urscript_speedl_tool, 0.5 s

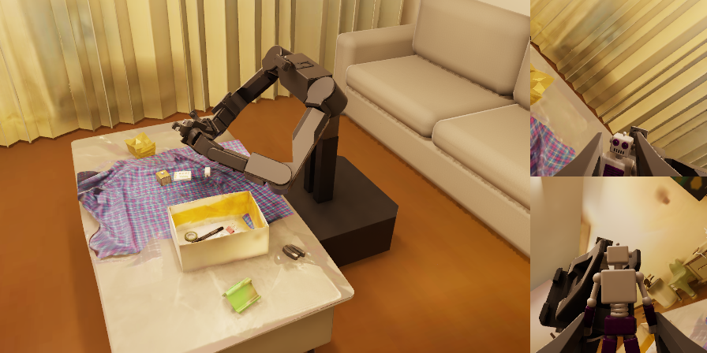R -287 953 1717, -39 -45 -81, -74 68 -2, 46. L -317 915 1709, -53 -6 85, 56 -78 29, 23. Base. Camera 1200, 0 56 83, 100 0 0

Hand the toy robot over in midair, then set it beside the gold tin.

speedl(in_tool([0.000, 0.000, 0.000, 0.00, 0.00, 0.00]), a=5) # right
rq_move(159) # right
speedl(in_tool([0.000, 0.000, 0.000, 0.00, 0.00, 0.00]), a=5) # left
rq_move(200) # left
set_base([0.000, 0.000, 0.000])
